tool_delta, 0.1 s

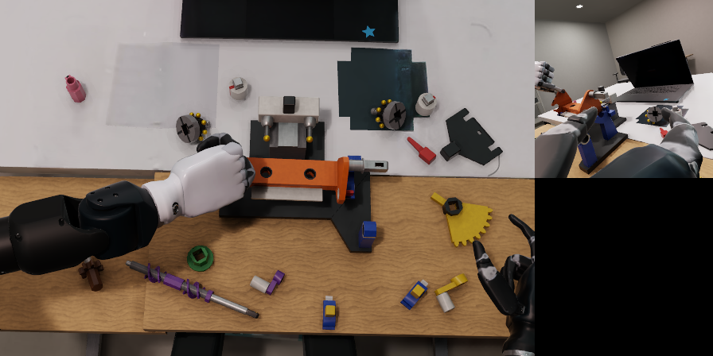R 306 972 275, -57 -18 80, 76 24 60, 65, tips 11 82 166, 13 162 178, -5 101 117, -19 108 113, -38 117 111. L -66 958 380, -5 71 70, 100 8 -1, 48, tips 9 96 159, 11 165 162, 26 113 111, 34 109 111, 57 108 108. Camera 1117, 0 94 35, 100 0 0

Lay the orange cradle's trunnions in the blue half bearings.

L490500508498500499482t500500500i500500500
